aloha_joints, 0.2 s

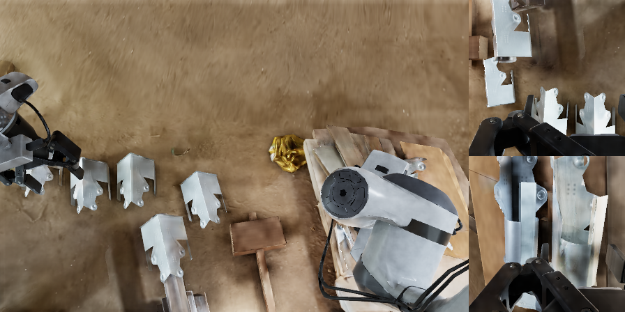R joints 49 -8 -28 -155 -60 138 48, 409 -238 133, 28 -44 -85, -28 81 -51, 62. L joints 14 -20 11 -145 -13 106 11, 326 389 245, -18 -38 -91, -32 90 -31, 87. Camera 86 30 975, 43 7 -90, 15 -99 0
[0.239, -0.345, 0.194, -2.522, -0.233, 1.846, 0.190, 1.00, 0.859, -0.140, -0.496, -2.698, -1.044, 2.401, 0.834, 0.71]

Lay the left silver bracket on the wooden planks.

[0.239, -0.345, 0.194, -2.522, -0.233, 1.846, 0.190, 1.00, 0.907, -0.287, -0.441, -2.649, -0.906, 2.207, 0.722, 0.71]
